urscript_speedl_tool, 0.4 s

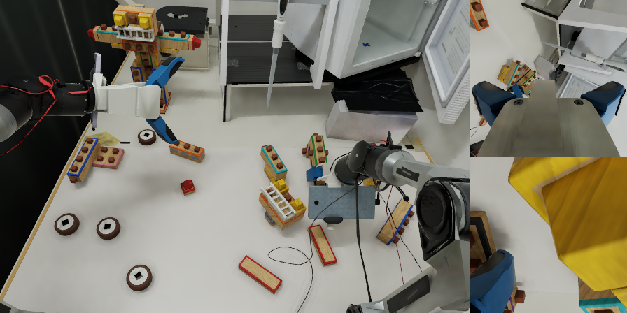R 259 679 533, -1 88 48, -100 0 -3, 38. L -95 459 561, 75 40 52, 9 -85 53, 47. Camera 705, 4 75 66, 100 -5 0

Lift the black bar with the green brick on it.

speedl(in_tool([-0.005, -0.001, -0.007, -0.01, 0.00, -0.01]), a=5) # right
rq_move(255) # right
speedl(in_tool([0.000, 0.000, 0.000, 0.00, 0.00, 0.00]), a=5) # left
rq_move(170) # left
